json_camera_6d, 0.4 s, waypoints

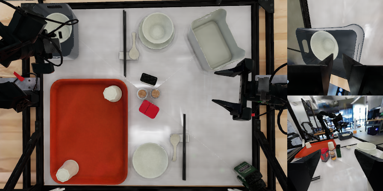R 219 -25 518, -99 -14 9, 15 -97 16, 79. L -328 -183 608, 3 -36 93, 1 93 36, 19. Camera 697, -3 0 -100
{"right": {"position": [0.219, -0.025, 0.518], "rotation": [-0.062, -0.175, -0.983, 0.154, -0.974, 0.164], "gripper": 0.079}, "left": {"position": [-0.328, -0.183, 0.608], "rotation": [1.000, -0.004, -0.029, 0.014, 0.934, 0.358], "gripper": 0.019}}

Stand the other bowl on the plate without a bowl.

{"right": {"position": [0.219, -0.026, 0.518], "rotation": [-0.062, -0.175, -0.983, 0.154, -0.974, 0.164], "gripper": 0.080}, "left": {"position": [-0.325, -0.196, 0.646], "rotation": [1.000, -0.013, -0.022, 0.020, 0.932, 0.362], "gripper": 0.020}}
